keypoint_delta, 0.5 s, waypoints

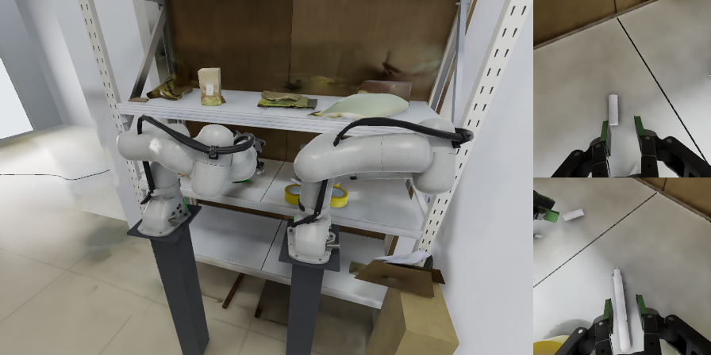R 189 622 1181, -42 73 54, 80 2 60, 35. L -44 630 1274, 35 76 55, 82 3 -57, 36. Camera 681, 0 47 88, 100 0 0

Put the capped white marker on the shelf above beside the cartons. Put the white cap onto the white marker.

R475504504499502496506501503 L493499529513495494507498502
